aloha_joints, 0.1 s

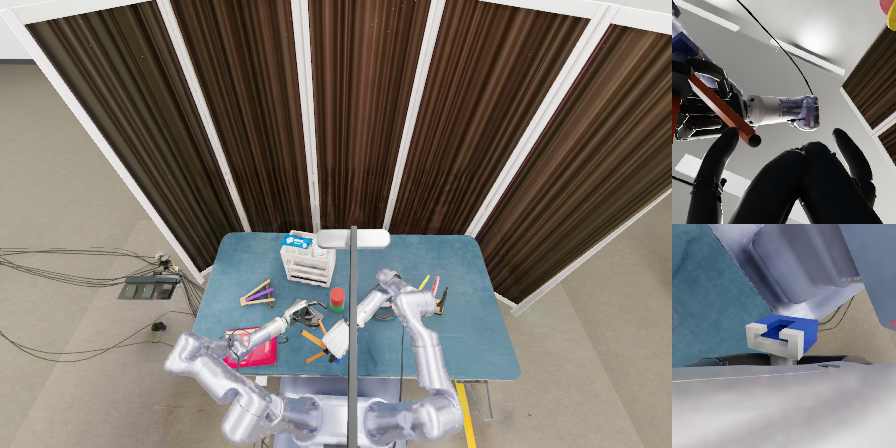R joints 105 -77 -25 -66 49 -96 197, 189 31 254, -22 6 -97, -81 55 22, 17, tips -12 98 109, -31 110 139, -31 74 86, -43 74 67, -58 71 57. L joints -35 -75 -6 -91 107 49 270, 326 88 222, -15 -90 42, 91 -28 -29, 75, tips 26 81 134, 44 142 146, 34 77 77, 47 83 63, 62 81 51. Camera -63 18 1289, 62 2 -79, 3 -100 0
[-0.611, -1.306, -0.113, -1.591, 1.860, 0.860, 4.705, 0.80, 0.026, 0.081, 0.134, 0.044, 0.142, 0.146, 0.034, 0.077, 0.077, 0.047, 0.083, 0.063, 0.062, 0.081, 0.051, 1.825, -1.345, -0.430, -1.151, 0.852, -1.676, 3.446, 0.18, -0.012, 0.098, 0.109, -0.031, 0.110, 0.139, -0.031, 0.074, 0.086, -0.043, 0.074, 0.067, -0.058, 0.071, 0.057]

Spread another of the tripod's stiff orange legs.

[-0.623, -1.324, -0.127, -1.588, 1.840, 0.843, 4.716, 0.78, 0.026, 0.080, 0.134, 0.044, 0.142, 0.146, 0.034, 0.077, 0.077, 0.047, 0.083, 0.063, 0.062, 0.081, 0.051, 1.825, -1.345, -0.430, -1.151, 0.852, -1.676, 3.446, 0.00, -0.012, 0.098, 0.109, -0.031, 0.110, 0.139, -0.031, 0.074, 0.086, -0.043, 0.074, 0.067, -0.058, 0.071, 0.057]
